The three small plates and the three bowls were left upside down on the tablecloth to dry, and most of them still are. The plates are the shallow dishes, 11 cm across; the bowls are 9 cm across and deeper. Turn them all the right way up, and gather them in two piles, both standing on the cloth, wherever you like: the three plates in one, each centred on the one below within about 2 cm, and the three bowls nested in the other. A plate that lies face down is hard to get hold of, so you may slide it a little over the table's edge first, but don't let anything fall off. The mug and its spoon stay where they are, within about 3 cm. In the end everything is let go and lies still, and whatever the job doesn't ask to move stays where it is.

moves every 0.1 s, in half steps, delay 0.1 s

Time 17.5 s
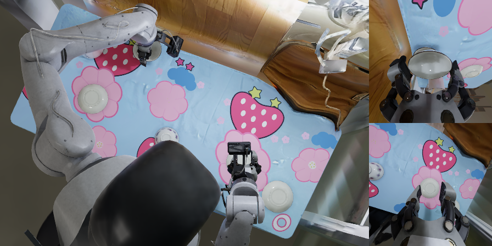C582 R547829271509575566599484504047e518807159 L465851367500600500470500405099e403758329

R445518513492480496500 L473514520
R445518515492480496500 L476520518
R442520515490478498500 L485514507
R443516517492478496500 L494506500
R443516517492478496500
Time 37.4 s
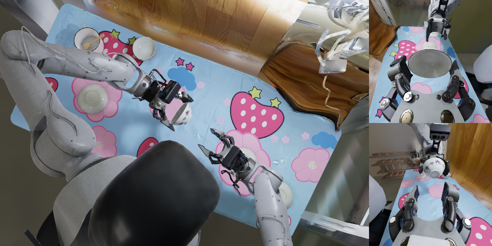C582 R517818283420495560560500580059e568782177 L500820300580531449449491414099e390749325

R555518475480498470500 L476512552511492522490
R556520476482498473500 L476512552510492521490
R556518479484500475500 L475512550508492519490
R553520479485500476500e522456489 L474512553508492519490
R553520479486500478500e522456492 L474512553508494519490
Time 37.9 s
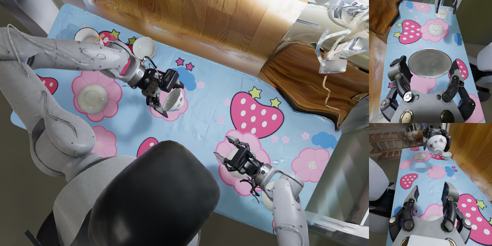C582 R529824278422525557559499581059e575772171 L493824312575551458457488410099e387742324

R556522479485500476500 L476512555508494519490
R554522477485500479500 L476514555508492519490
R553520479486500480500 L476514555507492518490
R556524479488500479500 L476514555507494518490
R557524481488500479500e513466502 L475514558507494518490
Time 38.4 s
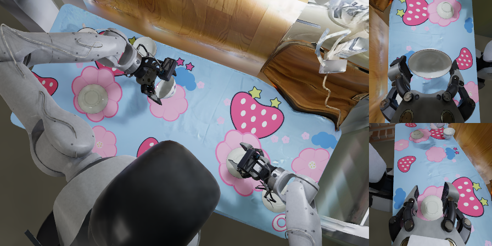C582 R543830271429549551558499582059e578763170 L485830326565568466465487407099e386739324

R556524479486500480500e514464507 L477512556509492516490
R557522481488500479500 L476514555509492516490
R557524481488500479500 L476514555507494518490
R556526479486500480500 L476516555507494518490
R556526479486502480500 L480514554509494516490
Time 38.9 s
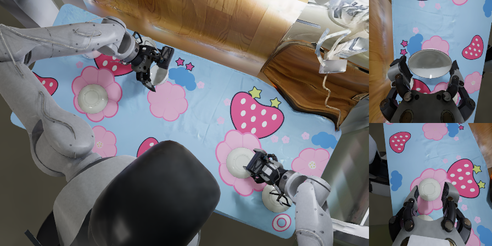C582 R555837267438564544557498582059e580758170 L478834337555579473472487405099e386739324

R554526480486500480500e509470513 L476516552507492518490
R553524479486500480500e510466518 L477514553507492518490
R554522483488500479500 L477516553508494519490
R552524484488500479500 L479516552508494519490
R553528482485498479500 L480516551508492519490
